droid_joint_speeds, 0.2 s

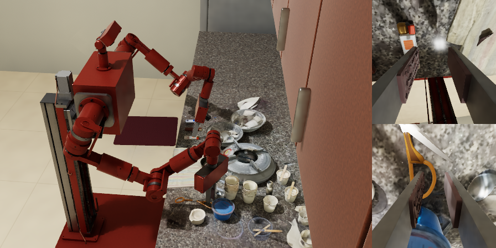R joints 154 -93 -89 -66 -2 130 -146, 461 -284 26, -1 0 -100, 54 84 0, 21. L joints -141 -98 143 -87 -58 116 -77, 363 114 56, -22 -15 -96, 5 -99 14, 30. Camera 495 -1560 1254, -8 82 -56, 99 10 0

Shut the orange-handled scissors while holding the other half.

[-0.01, 0.00, 0.00, 0.01, 0.00, -0.02, 0.00, 0.80, 0.00, 0.00, 0.00, 0.00, 0.00, 0.00, 0.00, 0.69]
